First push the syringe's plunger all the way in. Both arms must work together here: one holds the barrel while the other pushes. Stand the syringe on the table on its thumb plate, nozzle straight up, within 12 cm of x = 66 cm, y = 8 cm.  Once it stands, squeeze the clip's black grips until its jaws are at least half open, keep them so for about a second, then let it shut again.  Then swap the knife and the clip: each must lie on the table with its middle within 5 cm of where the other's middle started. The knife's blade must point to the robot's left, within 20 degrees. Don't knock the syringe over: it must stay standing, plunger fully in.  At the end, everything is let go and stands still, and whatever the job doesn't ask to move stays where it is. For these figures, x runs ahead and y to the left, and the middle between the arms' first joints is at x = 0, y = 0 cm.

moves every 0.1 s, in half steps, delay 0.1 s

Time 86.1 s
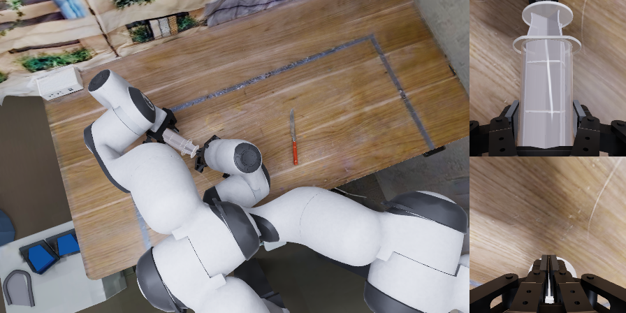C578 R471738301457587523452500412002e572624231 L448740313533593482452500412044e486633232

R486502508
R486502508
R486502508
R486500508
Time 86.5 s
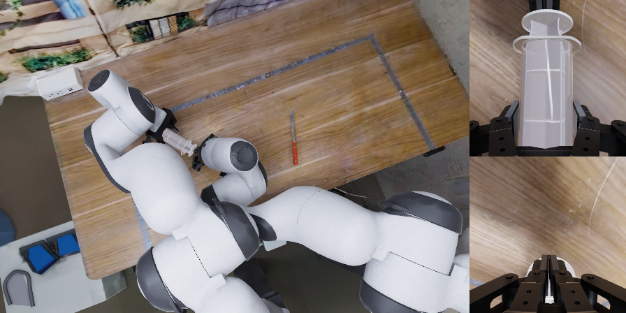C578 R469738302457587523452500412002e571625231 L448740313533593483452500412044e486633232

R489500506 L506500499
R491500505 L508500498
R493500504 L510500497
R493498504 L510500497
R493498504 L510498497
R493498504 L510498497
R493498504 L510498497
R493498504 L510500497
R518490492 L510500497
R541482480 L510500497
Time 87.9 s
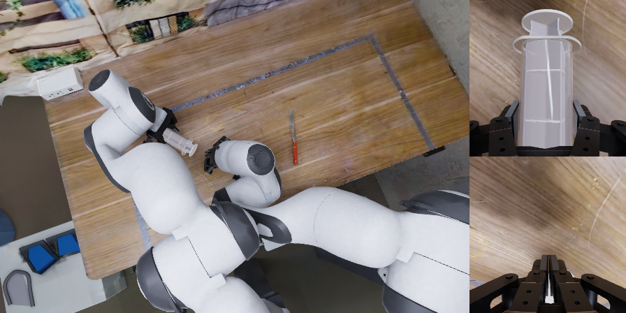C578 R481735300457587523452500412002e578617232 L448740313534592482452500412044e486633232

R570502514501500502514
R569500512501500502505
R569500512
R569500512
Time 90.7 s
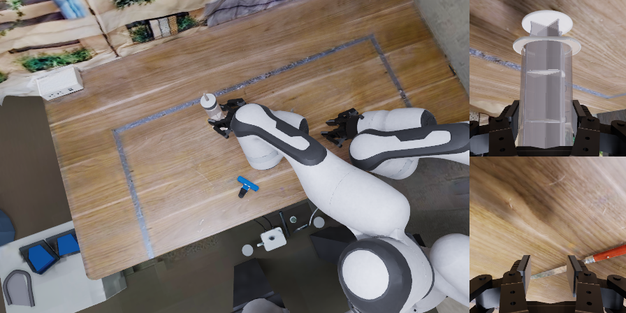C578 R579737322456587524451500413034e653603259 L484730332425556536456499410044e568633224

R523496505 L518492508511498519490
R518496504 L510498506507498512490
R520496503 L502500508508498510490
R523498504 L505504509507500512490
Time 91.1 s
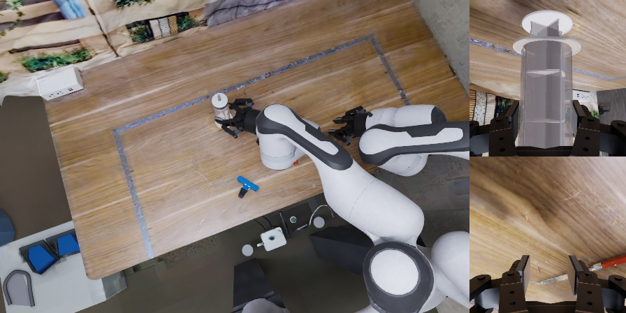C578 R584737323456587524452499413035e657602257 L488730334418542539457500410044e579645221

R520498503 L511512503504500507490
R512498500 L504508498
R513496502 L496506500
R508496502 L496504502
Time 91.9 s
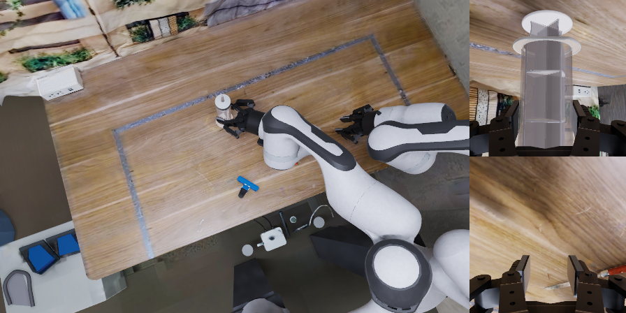C578 R590737324457587524452499413035e660602256 L489733335416537540457500410044e581651221

L499512498
R497496499 L499512498
L501512497
L501510497
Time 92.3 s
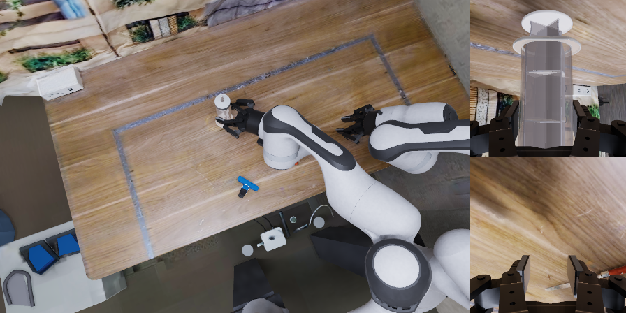C578 R591737324456587523452499412035e660602255 L489733335416537540457500410044e581652221

L501510497
L499512498
L499510498
L499508498500500500536
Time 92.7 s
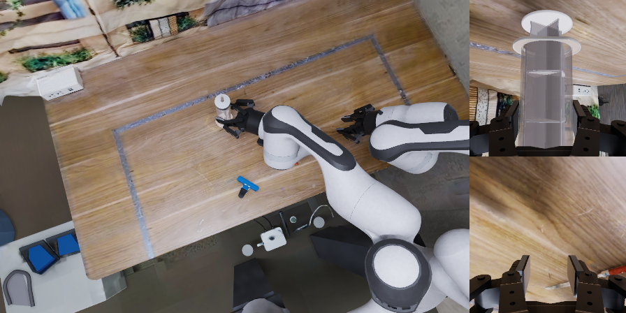C578 R591737325456587524452500412035e661602255 L489733335416537540457500410044e581652221

L499506498500500500536
L501508497500500500536
L500502500500500500528
L525488491502500499519
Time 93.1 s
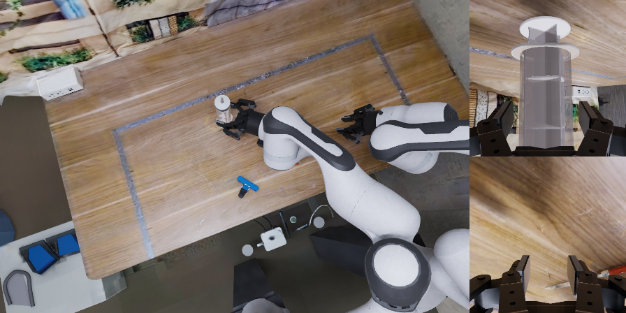C578 R591737325456587524452500412035e661602255 L489735335416537540457499410065e581652220

L547478478502500499511
R490502494503484496500 L558474464501496497500
R479502491505468493500 L548478458502490495500
R475502491506464490500 L525490459503484485493
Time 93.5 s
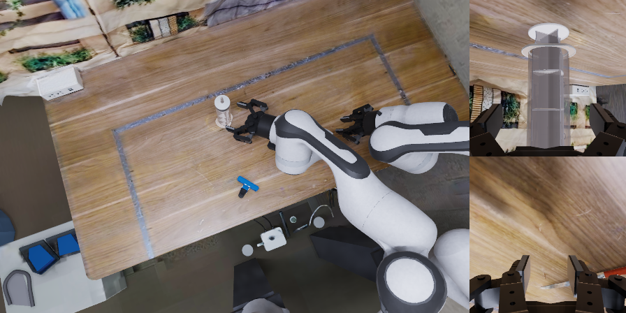C578 R589737323456587521460502409035e660602255 L498731330416538540458501409080e584647215

R477502495506464490500 L512498459505480479493
R477504492506464490500 L506502453505476477489
R478504494506464490500 L505504451507472476494
R478504494506464490500 L505506451506472474490
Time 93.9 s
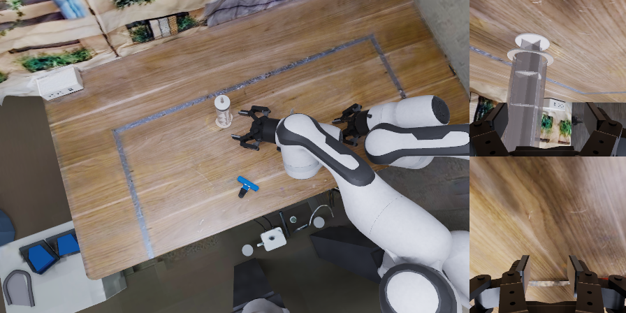C578 R584737321458589514486509401035e655600255 L501730322418549529473511404069e581635212

R477504492503464489500 L503506452506474474494
R478504494505464488500 L503506452506474474488
R477502495506464490500 L505508451506472474493
R476502493506464490500 L508506452505472472488
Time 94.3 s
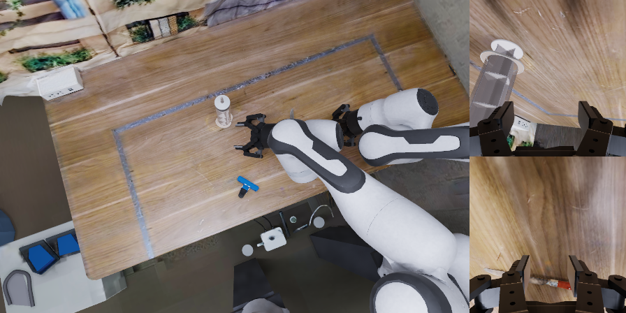C578 R579738319462592506515513402035e649599255 L502731312424563516496519402057e575624210

R478504494506464490500 L506506453505474472494
R479504495506464490500 L505506451506474474490
R477502492506464490500 L506508453506472474494
R477502492506464490500 L509508454506472474488
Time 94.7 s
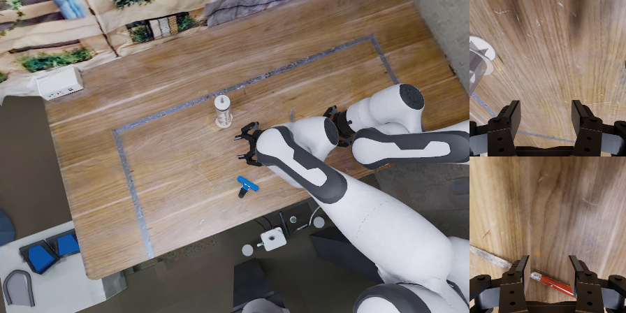C578 R574738317468595501542515410035e645599255 L503732303435576505520523405045e566614208

R478502494506464490500 L507506455508474473494
R477504495503462489500 L505506451508474473489
R477504496505462488500 L507506450508474473493
R475502496506464490500 L506504453506474474490
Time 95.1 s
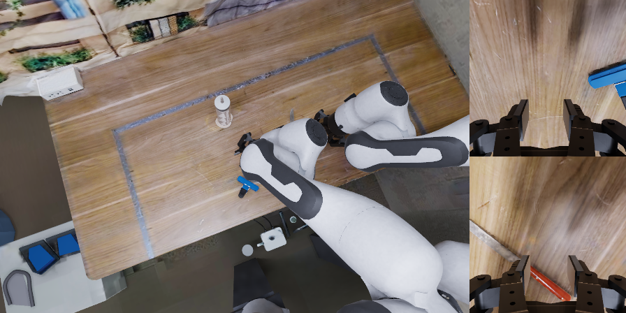C578 R570738315476597497566514426035e640599256 L505733293451587498543522412031e557605205

R475504491507464492500 L507504455508474473494
R477506492504464491500 L507506455508474473490
R477504496504464491500 L506506453508474473493
R475504496504464491500 L507506455507474476490
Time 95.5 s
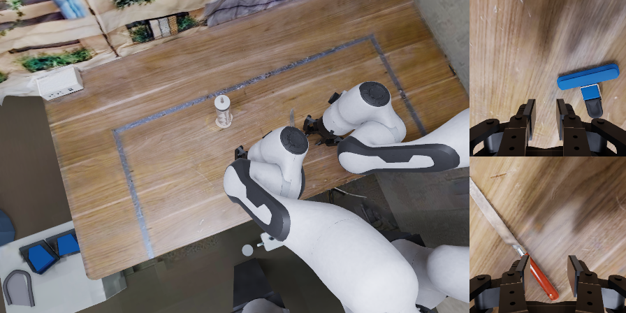C578 R565738313484599496585512448035e636599256 L506734284470595495563517424019e545598201

R476504493506466490500 L508504457507476476494
R484504495503480494500 L506504474506486485500
R483504498503480494500 L504502477504488486495
R487504501503474494500 L505502479504486486495
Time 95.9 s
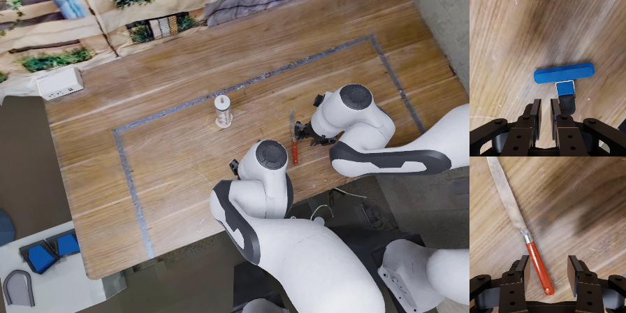C578 R561739311491600497594508467035e633600257 L507735277484599497576510435010e535593196

R482504496502478495500 L505502477504488486500
R484502495503480496500 L500502479503492489500
R487504498504478495500 L503502485502492492500
R485506497503478494500 L506502485502492492500
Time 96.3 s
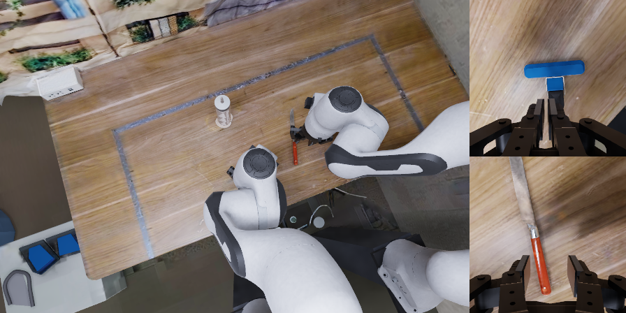C578 R558739310495600498599504484035e631601258 L507735273493600498581505442005e529591193

R487504498500488496500 L503502489502496495490
R491502500501488497500 L502502487502494495495
R490502499503482496500 L502502487502492492500
R485504494503482496500 L504502486502492492500
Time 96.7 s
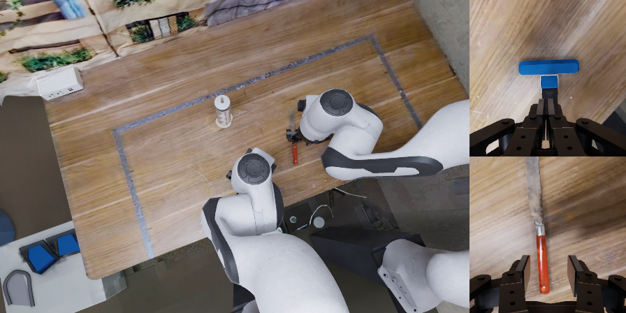C578 R556739310498600499600502494035e630601259 L508735271496600499584503445001e526591192

R489504497501492497500 L500502491
R497504504
R500504504
R496502500
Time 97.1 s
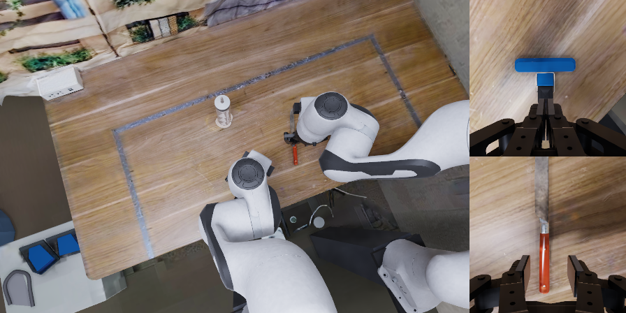C578 R555739309501600501600499501035e629601259 L508735270500600500586500448001e523590190

R496502500
hold
hold
hold
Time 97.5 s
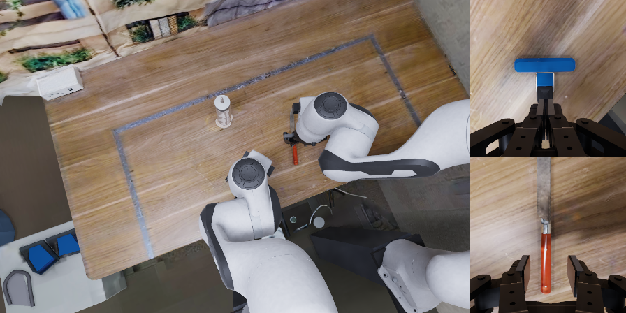C578 R554739309500600500600500501035e629602259 L508735270500600500586500448001e524590191

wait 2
L498512496
L495526496
L494532494
L495530496
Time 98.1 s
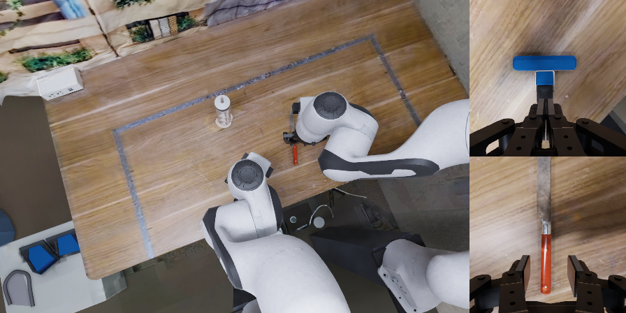C578 R554739309500600500600500502035e628602259 L507739269499600499586500448001e527591193

L497520499
L493520499501498497499
L495518498
L497516499
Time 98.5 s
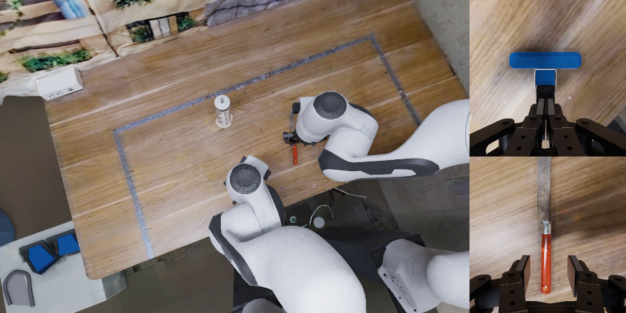C578 R554739309500600500600500502035e628602259 L507744268500600499586500449001e532593198

L497510499
L499508498
L498510496
L498510496
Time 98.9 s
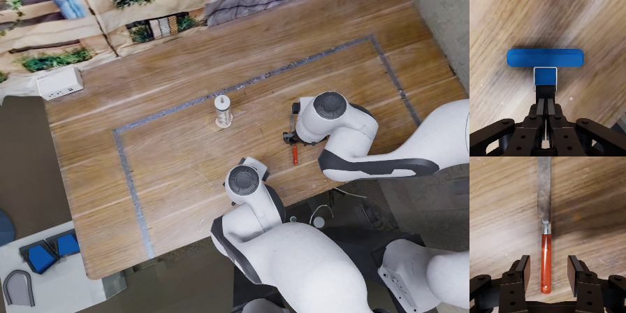C578 R554739309500600500600500502035e628602259 L506745267500600499586500449001e533595201

L498510496
L499506498
L499506498
L499504498
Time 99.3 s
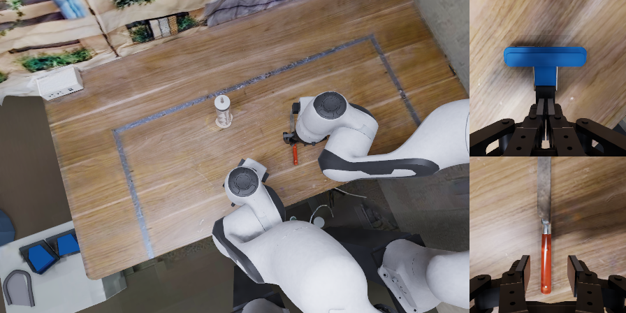C578 R554739309500600500600500502035e628602259 L506747267500600499586500449001e534595202

L499504498
L499504498
L499504498
L499504498
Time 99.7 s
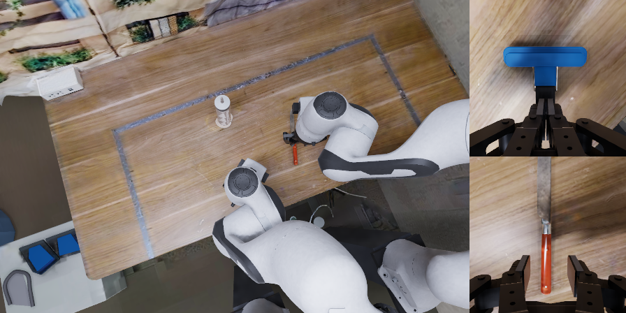C578 R554739309500600500600500502035e628602259 L506747266500600500586499449001e534595202

hold
L499504498
L499504498
L499504498
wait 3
L503488505
L506474511
L512472518500500500536
L512480518500500500536
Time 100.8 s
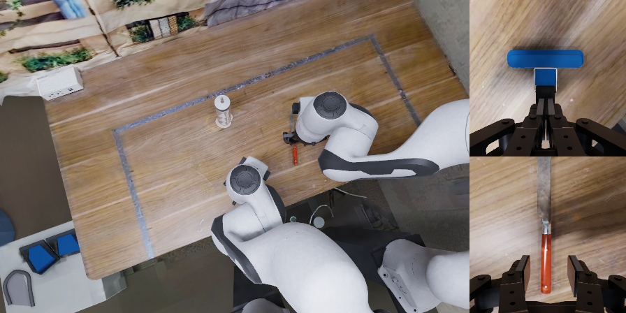C578 R554739309500600500600500502035e628602260 L507744268500600500586500449003e533594200

R499522498 L506496511500500500537
R496544497500498500500 L504500507500500500529
R493556499 L498524501499500498520
R495550503 L499544503500500500512
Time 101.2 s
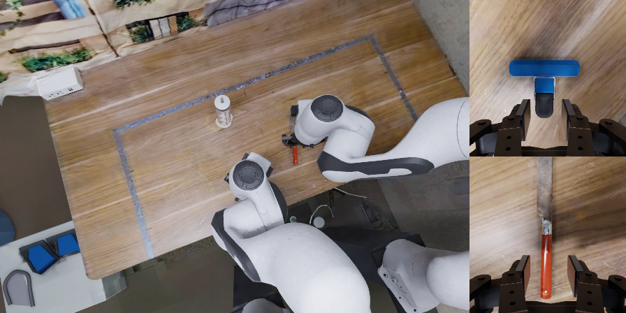C578 R554745309501600499600499502035e627604262 L508743270500600500586500449035e534594200

R498532505 L499548503
R496522502 L502536504
R498512501501498502464 L503514505501500497460
R499506503501498502464 L495506503501500497460
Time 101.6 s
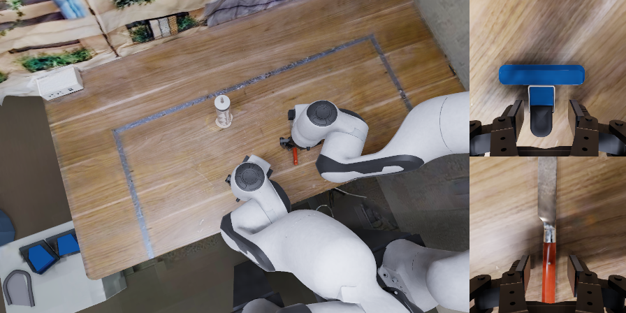C578 R554752309501600500600499502035e625609267 L509751270499600499586501449042e538599207

R501502502500500500467 L499502503502500499462
R500500500500500500476 L502502504502500499471
R498500501500500500485 L501500502500500500479
R498500501500500500487 L500500500500500500480
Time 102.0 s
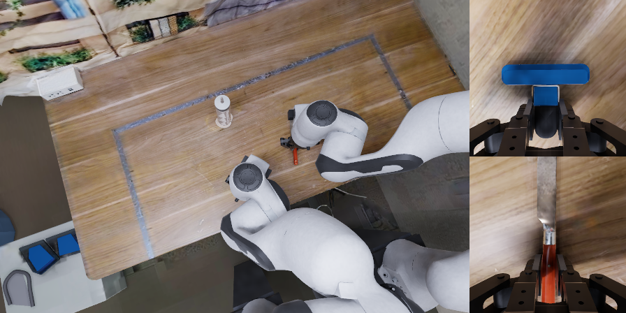C578 R554753309500600500600500503012e625609267 L508752270500600500586500449020e538599208

R498482501500500500487 L500482500500500500480
R499464498500500500487 L500464500
R502438499 L502438499
R505426497 L500428496
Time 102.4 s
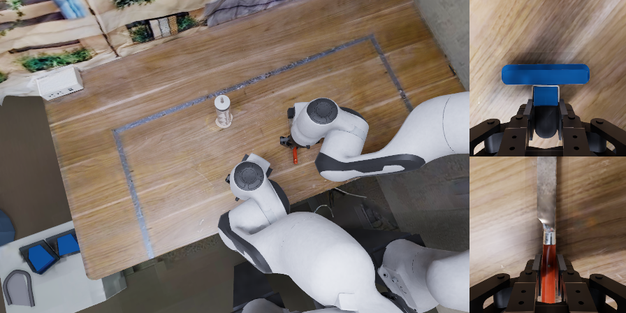C578 R553750309500600500600500503012e626608266 L508749271499600500586501449020e537598205

R505454497 L498454496
R503486496 L500486496
R502508495 L499506498
L503504501
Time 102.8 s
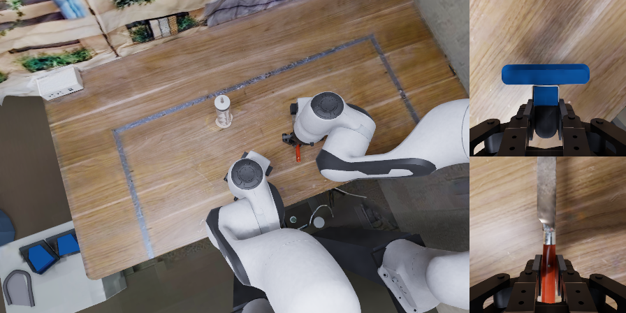C578 R553740309501600499600499503012e627602260 L508740270500600500586500449020e530592196

R502496504 L502498504
hold
hold
hold
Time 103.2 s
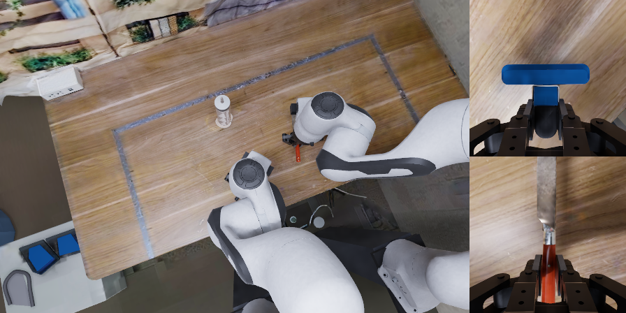C578 R553740309500600500600500503012e628602260 L508740270499600500586500449020e531593197

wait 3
R526498502500486500490 L521502521
R553496501500474500490 L538502541
R571496500501470502490 L551506554
R564496496501470502490 L547508552
R557494496498470501490 L543506549
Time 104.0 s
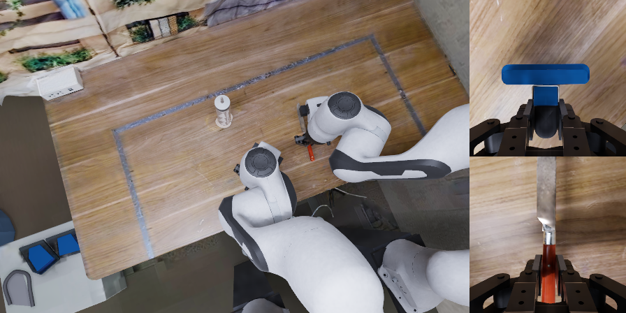C578 R564740309500600500598500522012e632599256 L516740278500600500586500449020e537595200

R559492499498470501490 L544504551
R560494501498470501490 L546506550
R561496498500470500490 L548508549
R558494498500472500490 L546506550
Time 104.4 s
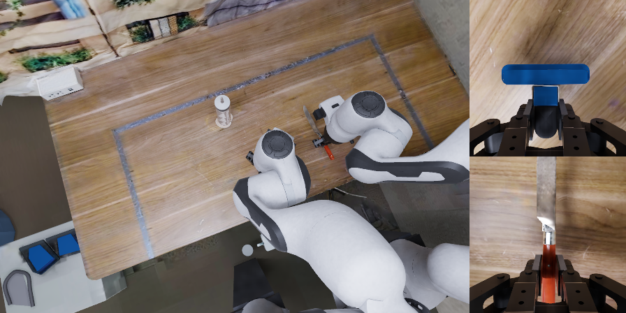C578 R577739309500600500590500544012e637596251 L526741288500600500586500449020e543599205

R556492499501472502490 L546506550
R552494499499474503490 L546506550
R545496498498478501490 L546508550
R539496501500480500490 L546506550
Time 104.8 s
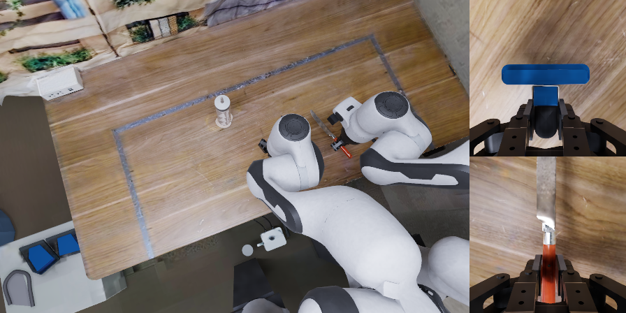C578 R588738309500600500580500560012e639594246 L534742297500600500586500449020e548603209

R537494500500480500490 L545508548
R531496499500484500490 L540512544
R530496500498486501490 L538518541
R522496502501488502490 L531522535
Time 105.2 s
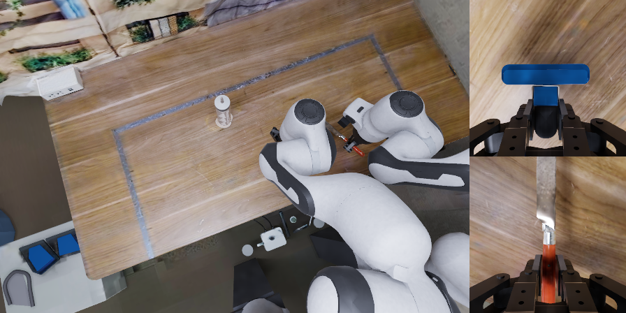C578 R597737309501600500570500572012e640592241 L544743308500600500586500449020e553610215

R519498501501490502490 L528520530
R509498500 L516514516
R506498499498496501490 L512512514
R510496501500494500490 L511514512
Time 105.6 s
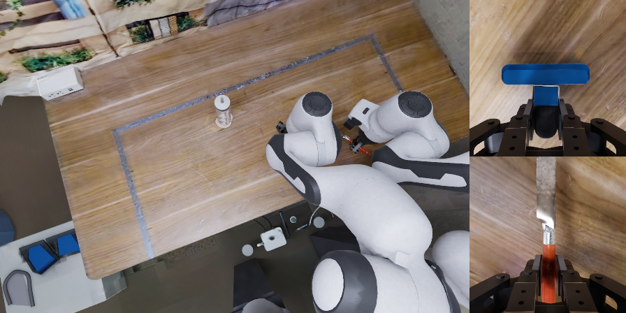C578 R600737309500600500565500576012e639591240 L549747313500600500586500449020e556615218

R510498501 L514516513
L512516509
L509512509
L508512510
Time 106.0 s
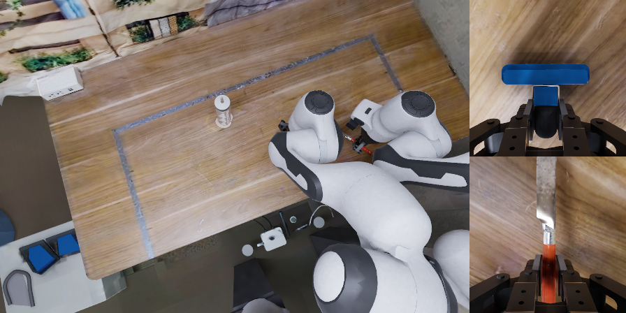C578 R602737309500600500563500577012e639591239 L551749315500600500586500449020e557617220

L506510506
L504512503
L504512503
L504514503
